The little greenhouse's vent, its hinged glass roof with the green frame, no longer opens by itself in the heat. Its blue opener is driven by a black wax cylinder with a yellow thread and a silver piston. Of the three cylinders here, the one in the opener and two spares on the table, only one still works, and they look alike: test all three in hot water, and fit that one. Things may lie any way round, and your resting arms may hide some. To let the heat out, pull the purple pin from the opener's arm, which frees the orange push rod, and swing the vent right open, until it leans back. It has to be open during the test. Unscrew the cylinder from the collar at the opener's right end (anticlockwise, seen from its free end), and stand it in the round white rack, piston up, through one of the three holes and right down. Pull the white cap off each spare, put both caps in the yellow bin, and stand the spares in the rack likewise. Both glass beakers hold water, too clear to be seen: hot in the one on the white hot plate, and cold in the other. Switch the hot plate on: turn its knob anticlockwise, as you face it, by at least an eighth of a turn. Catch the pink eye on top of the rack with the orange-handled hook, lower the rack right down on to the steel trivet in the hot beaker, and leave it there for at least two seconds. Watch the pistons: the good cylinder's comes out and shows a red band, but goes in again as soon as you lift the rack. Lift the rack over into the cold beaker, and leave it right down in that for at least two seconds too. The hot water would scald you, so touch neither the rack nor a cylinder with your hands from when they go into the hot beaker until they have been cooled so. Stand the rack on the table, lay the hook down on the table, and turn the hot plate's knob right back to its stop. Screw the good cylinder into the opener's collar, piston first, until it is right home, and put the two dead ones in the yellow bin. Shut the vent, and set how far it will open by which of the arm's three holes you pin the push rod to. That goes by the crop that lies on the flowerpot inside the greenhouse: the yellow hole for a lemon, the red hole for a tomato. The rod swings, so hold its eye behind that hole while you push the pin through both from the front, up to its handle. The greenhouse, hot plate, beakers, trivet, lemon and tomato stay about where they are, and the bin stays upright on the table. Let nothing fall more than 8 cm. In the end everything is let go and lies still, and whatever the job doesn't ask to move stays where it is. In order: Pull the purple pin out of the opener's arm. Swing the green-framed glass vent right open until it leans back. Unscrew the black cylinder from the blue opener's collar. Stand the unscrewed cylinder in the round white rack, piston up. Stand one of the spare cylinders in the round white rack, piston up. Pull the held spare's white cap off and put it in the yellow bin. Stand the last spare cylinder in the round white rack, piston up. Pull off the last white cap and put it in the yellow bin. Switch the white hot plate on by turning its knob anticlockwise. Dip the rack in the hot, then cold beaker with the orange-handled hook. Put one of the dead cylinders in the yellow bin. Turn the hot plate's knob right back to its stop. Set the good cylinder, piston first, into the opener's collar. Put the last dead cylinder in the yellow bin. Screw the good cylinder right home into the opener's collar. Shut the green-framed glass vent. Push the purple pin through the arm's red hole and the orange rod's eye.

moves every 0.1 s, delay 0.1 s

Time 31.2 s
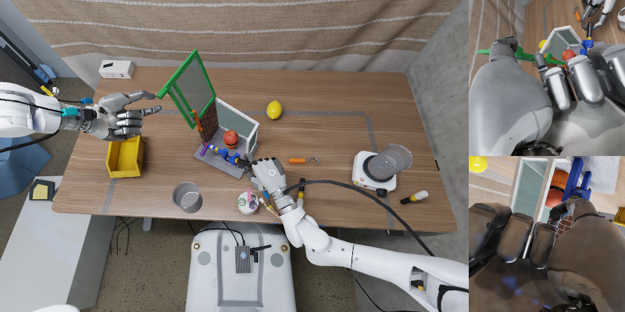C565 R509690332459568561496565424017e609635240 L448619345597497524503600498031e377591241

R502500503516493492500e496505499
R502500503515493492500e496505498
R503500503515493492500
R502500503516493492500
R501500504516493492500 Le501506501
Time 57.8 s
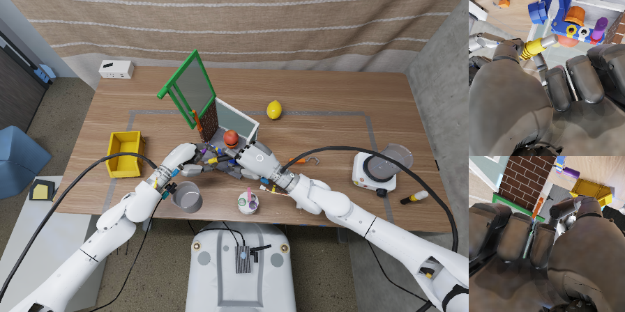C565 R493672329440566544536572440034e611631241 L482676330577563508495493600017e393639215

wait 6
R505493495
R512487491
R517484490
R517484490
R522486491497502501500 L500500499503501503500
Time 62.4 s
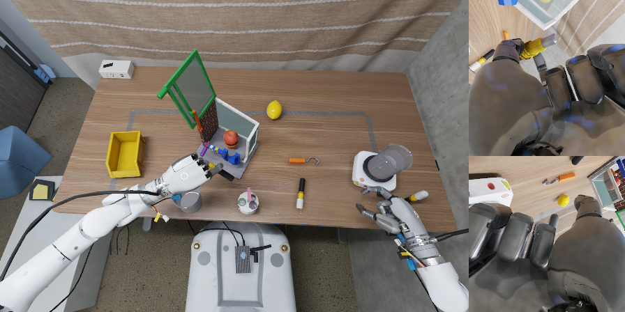C565 R598680297434561543449507414034e618610176 L484667318538568562561431538017e383624217

R537509492498510503500 L506495492510505505500
R522506494499506501500 L503496496506503502500
R522506494499505501500 L504497495506504503500
R529505494499507503500 L505499493509505505500
R536507492499509503500 L507497491510506505500e502504496
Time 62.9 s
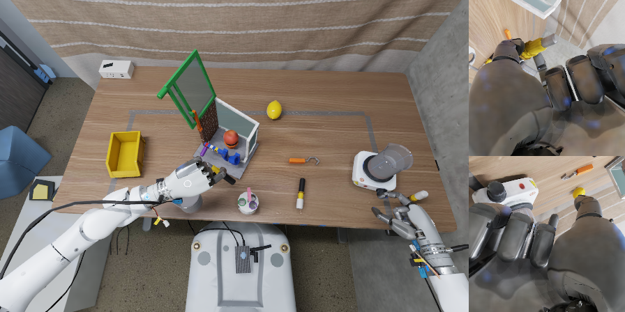C565 R613682295437559551439503421034e617611174 L486666315538562568569431523017e383623217

R521505494500505501500e495507496 L505498494506503503500e503506495
R522505496500506501500 L504497495506503502500
R530503497501508502500 L505499493509505504500
R536505495500510502500 L507499491510506505500
R522504496500506501500 L505499494506503503500
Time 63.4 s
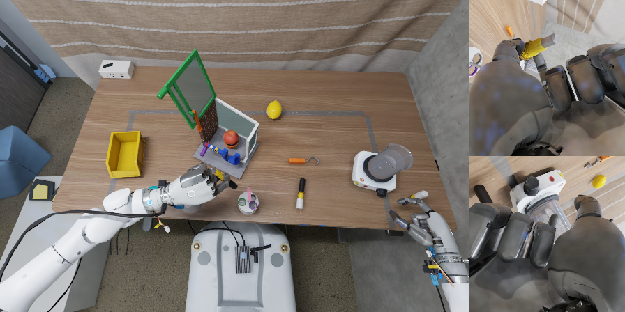C565 R627684292443557559428500430034e615614173 L489666311540555573576435507017e383624216

R522505498501506501500 L505499495506503503500
R529505499502509502500 L506502492509505505500
R536507498501512502500 L507502490510507505500
R522504499501507501500 L505500494506504503500
R521506503502508501500 L505501495506504503500e502505498
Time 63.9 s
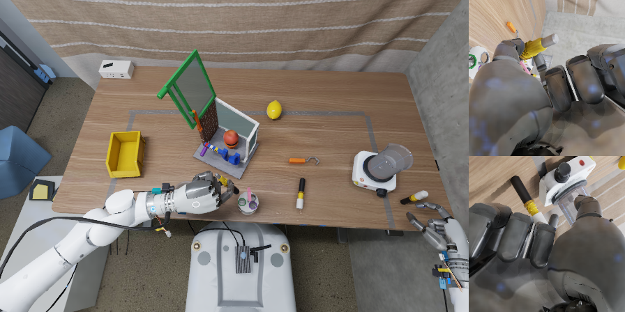C565 R641687290451554568419499442034e613618173 L491667307542548577580441493017e383624216

R528508507503511501500 L506504492509506505500e503505499
R530509507503512501500 L507504492509506505500
R523510511504511501500 L508506491511507506500
R518511514504510501500 L509507491513508507500
R509508512503506501500 L507504494508505504500
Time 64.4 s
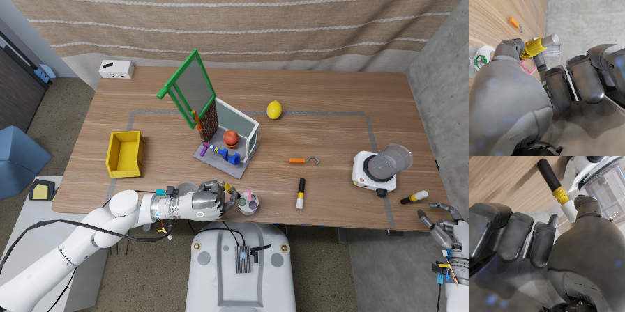C565 R654691293463550578410500457034e610625176 L494670303546539579584453474017e384625217

R503502506 L508505495508506505500
R501500502 L508508494511507508500
L507505496508505505500
L507503498507504504500
L506505499507505505500
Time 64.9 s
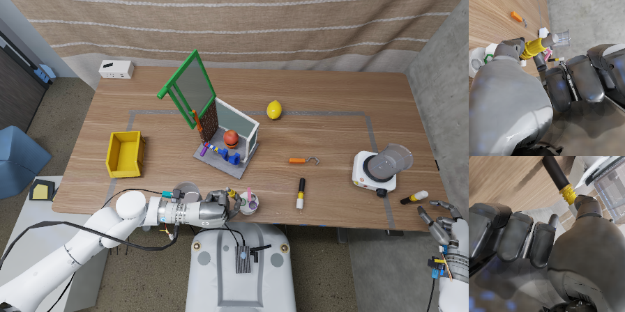C565 R656693295466548581408500461034e609629178 L496674300550533580586467460017e384626219

L507504498506505504500
L506504499506504504500
L504502499504502502500e498496507
L505501500504502502500e498496508
L505503500505503504500
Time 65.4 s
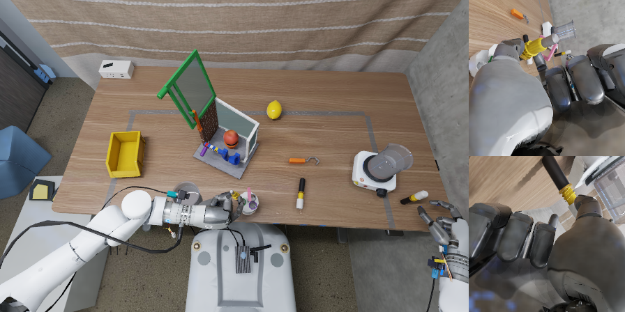C565 R656692295466548581408501461034e609629179 L499677300553529580585478452017e385627221

L506503500505504504500
L504501501503502502500
L502499501
hold
hold
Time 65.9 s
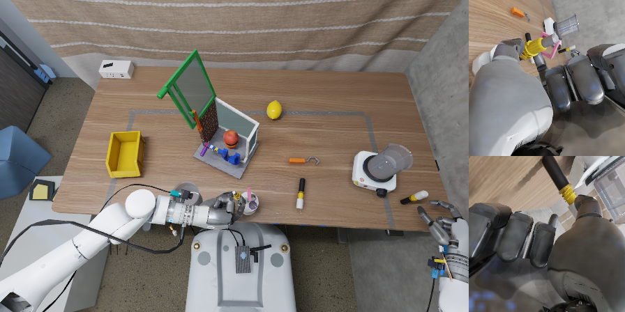C565 R655692295466548581408501461034e609629179 L500678300554527579584484448017e385627223

L502503500
L503508500500500499500
L504510500
L503511500
L504509500500500502500e501500507
L503509501500500504500e499497509
